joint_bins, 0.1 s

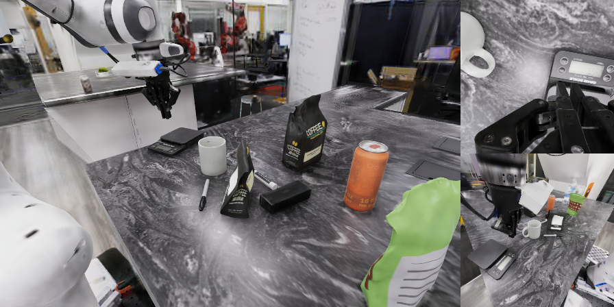R joints 14 -12 18 -124 2 118 11, 439 276 156, 10 2 -99, -33 95 -1, 9. Camera 27 -371 386, 66 60 -46, 66 -75 -3

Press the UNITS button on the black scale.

129 133 131 131 125 129 135 13
